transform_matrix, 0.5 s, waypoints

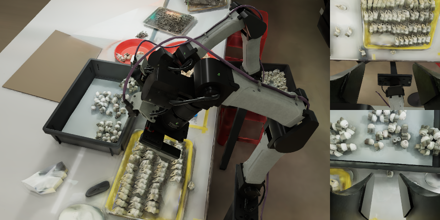R 443 -34 139, 81 3 -58, 2 -100 -1, 42. L 271 295 321, 47 1 -88, 1 -100 -1, 87. Camera 191 660 908, 14 -62 -77, -98 -21 -1
right matrix: 0.580 0.024 0.814 0.443 0.006 -1.000 0.026 -0.034 0.814 -0.010 -0.580 0.139; gripper: 0.042
left matrix: 0.883 0.011 0.469 0.271 0.005 -1.000 0.013 0.295 0.469 -0.009 -0.883 0.321; gripper: 0.087

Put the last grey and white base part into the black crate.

right matrix: 0.593 0.002 0.805 0.428 0.015 -1.000 -0.008 -0.044 0.805 0.017 -0.593 0.069
left matrix: 0.883 0.011 0.470 0.271 0.005 -1.000 0.013 0.295 0.470 -0.009 -0.883 0.321
